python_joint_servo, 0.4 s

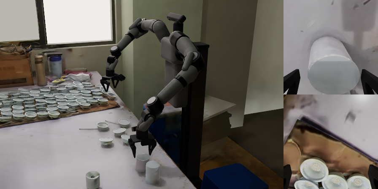R joints -60 82 -76 -119 -22 -7 -60, 329 -275 154, 0 0 -100, 79 61 0, 90. L joints -44 73 -60 -77 -9 -9 -55, 383 466 75, 0 -1 -100, -100 5 0, 72. Camera 845 1693 849, -33 -88 -34, -94 35 0
right.servo_j([-1.044, 1.437, -1.331, -2.079, -0.391, -0.115, -1.049])
right.gripper.move(0.090)
left.servo_j([-0.760, 1.279, -1.053, -1.352, -0.158, -0.157, -0.957])
left.gripper.move(0.072)

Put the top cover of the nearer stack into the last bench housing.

left.servo_j([-0.760, 1.280, -1.055, -1.346, -0.169, -0.159, -0.959])
left.gripper.move(0.067)
